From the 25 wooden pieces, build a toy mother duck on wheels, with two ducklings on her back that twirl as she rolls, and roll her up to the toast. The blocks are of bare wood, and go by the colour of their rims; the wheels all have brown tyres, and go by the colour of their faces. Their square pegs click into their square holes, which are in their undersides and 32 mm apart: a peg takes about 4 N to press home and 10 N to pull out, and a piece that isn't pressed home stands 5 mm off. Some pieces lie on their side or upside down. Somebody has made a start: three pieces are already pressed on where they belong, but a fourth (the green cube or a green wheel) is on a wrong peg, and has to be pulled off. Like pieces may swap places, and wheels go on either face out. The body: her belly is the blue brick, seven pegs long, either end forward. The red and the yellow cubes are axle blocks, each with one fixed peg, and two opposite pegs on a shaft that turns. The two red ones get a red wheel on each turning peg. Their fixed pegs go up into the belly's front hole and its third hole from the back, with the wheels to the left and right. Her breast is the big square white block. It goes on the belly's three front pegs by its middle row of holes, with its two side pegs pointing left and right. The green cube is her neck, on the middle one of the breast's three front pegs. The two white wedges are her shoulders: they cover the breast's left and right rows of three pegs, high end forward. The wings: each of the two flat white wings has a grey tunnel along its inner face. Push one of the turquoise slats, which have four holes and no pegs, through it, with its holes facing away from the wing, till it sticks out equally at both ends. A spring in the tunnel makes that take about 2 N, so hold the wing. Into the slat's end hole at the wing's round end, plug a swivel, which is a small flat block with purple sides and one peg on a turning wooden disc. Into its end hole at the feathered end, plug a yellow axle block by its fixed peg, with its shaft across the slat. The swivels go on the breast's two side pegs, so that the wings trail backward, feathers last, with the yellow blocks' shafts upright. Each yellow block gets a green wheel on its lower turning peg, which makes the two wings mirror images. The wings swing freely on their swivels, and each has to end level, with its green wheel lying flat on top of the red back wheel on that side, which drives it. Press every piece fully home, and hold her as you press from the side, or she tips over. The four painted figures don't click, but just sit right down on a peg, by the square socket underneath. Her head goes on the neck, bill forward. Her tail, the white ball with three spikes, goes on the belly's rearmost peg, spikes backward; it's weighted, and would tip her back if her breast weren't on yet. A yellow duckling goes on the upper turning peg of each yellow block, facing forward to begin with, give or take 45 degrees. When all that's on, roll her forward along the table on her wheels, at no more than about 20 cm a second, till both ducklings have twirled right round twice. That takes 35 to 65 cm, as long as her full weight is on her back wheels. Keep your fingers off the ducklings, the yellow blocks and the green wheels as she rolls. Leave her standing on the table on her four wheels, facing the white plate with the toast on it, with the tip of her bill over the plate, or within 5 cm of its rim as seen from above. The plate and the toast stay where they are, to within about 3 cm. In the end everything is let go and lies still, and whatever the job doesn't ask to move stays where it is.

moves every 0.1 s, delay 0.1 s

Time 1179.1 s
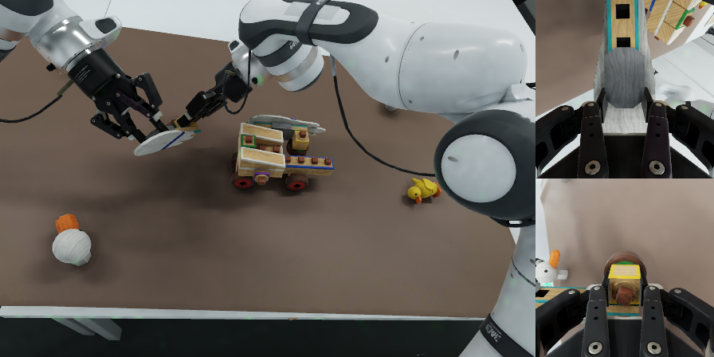C556 R479657381431565467531567567032e585567310 L475635351570555455570434527042e407544275

R501500497
hold
R500502500
R500503500
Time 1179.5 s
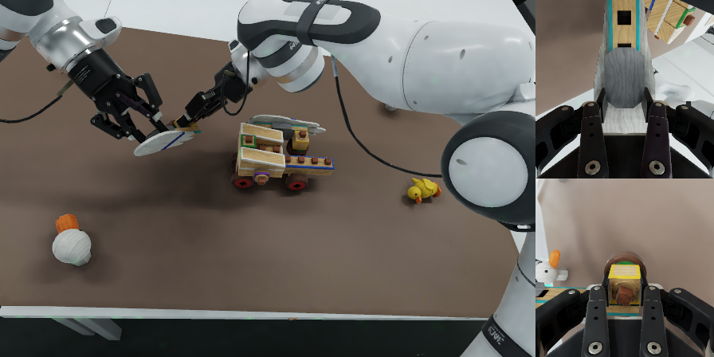C556 R480656380432566469532566568032e585565309 L475635351570555455570434527042e407544275

R500502500
R500502501
R500502501
R500502501
R500502501
R500502501
R500502501
R500502501
R500502501
R500502501
R500502501
R500502501
hold
R498498498
R496495495 L500500502
R495492492
R493489489 L500500502
R491485485 L500500502
R490482482 L500501503
R488477478 L500501503
R487474475 L501501503
R487473473499500500490 L501501503
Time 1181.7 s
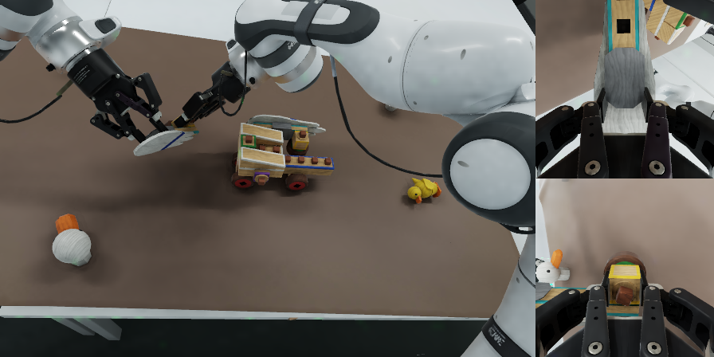C556 R478654378432566468532566569032e585564308 L474635351570555455570434527042e407544275

R488472473 L501502503
R486471471 L501503504
R485471470 L501504505
R484471469497500501490 L501506506
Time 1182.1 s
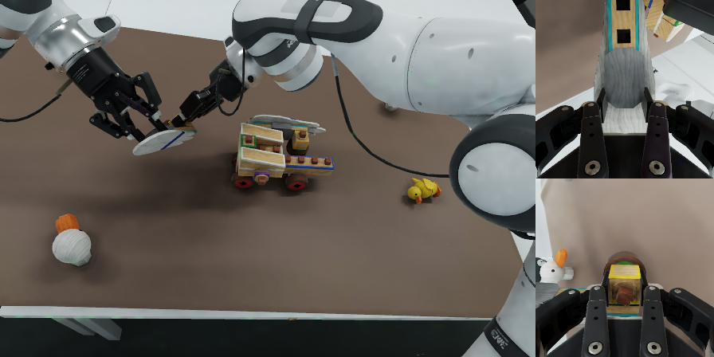C556 R478652376433567469532565569032e585562306 L474634351570555455570433527042e407544275

R484473471497500501490 L502507506
R484473471497500502490 L502508507
R483472470497500502490 L502508507
R482471469497500502490 L502508507
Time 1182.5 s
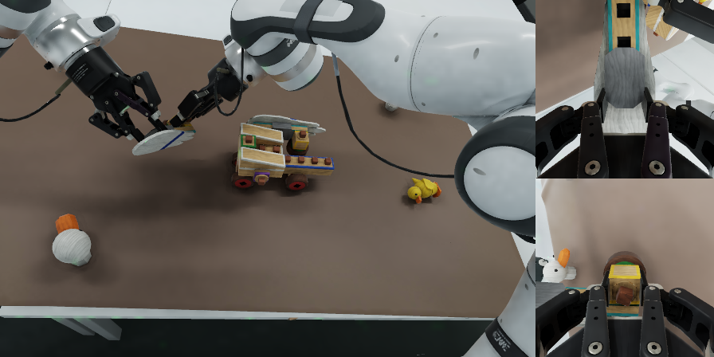C556 R477650375433567469532564569032e585561304 L474633350570555455570433527042e407544275

R481470468497500502490 L502508507
R481470469497500502490 L502508507
R482472470497500502490 L502508507
R486476474497500502490 L502508507
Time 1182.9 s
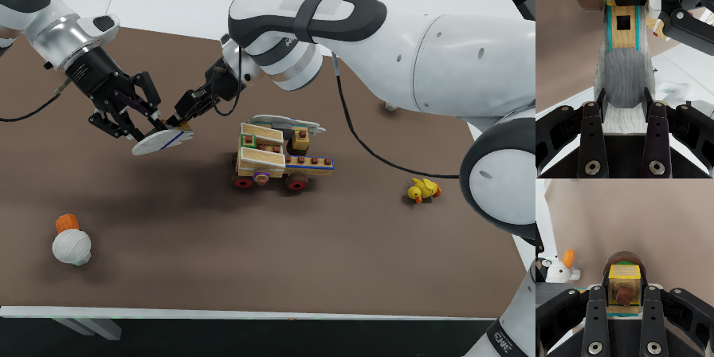C556 R475647372432567469532565569032e585560303 L474633351570555455570433527042e407544275

R489480477497500501490 L503508506
R491483480497500501490 L503508506
R491484481497500501490 L503508505
R491484481497500501490 L503507505
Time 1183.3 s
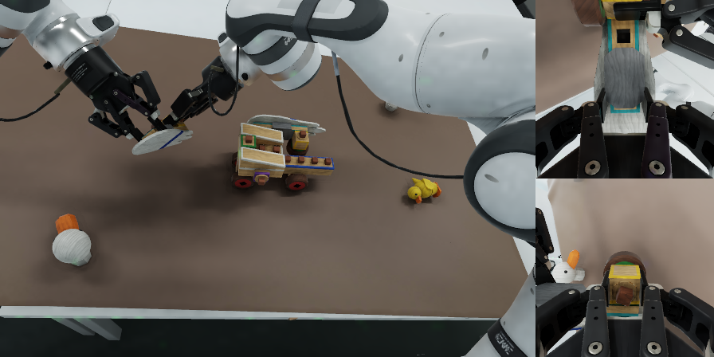C556 R474647371432567469532565569032e585559302 L474633351570555455570433527042e407544275

R491484481497500501490 L503507505
R492484481497500501490 L503507505
R494489486497500501490 L503506504
R497493489 L502506503
R499496492 L502505502
R499496492 L502505502
R500499494 L502505502
R501501496 L502505502
R502503498 L502505502
R503504499 L502504501
R504505501498500501490 L502503501
R504505502
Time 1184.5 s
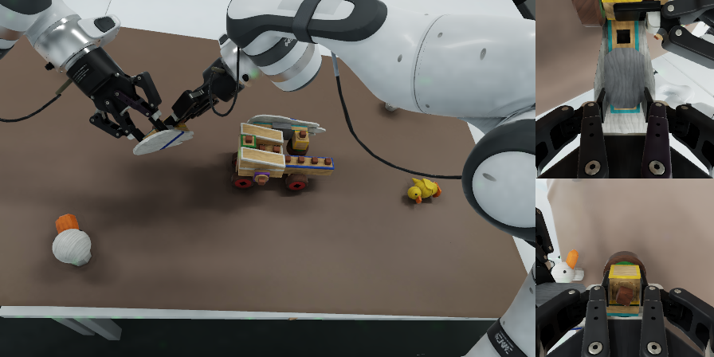C556 R475648372432566468532566568032e585559303 L475635351570556456570434527042e407544275

R504503502
R503501502
R503500502 L500497499
R503500502 L500497499
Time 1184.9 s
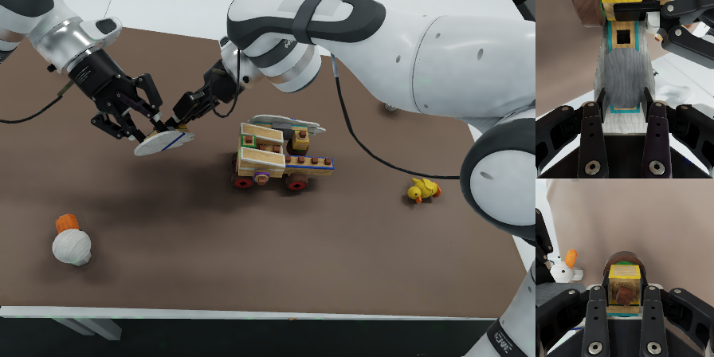C556 R475649372432566468533566568032e585560303 L475635352570556456570434527042e407545275

R503500502 L500497499
R503500502 L500497499
R503500502 L500497499
R502500501 L499498499
R501501501 L499498499
L498498499
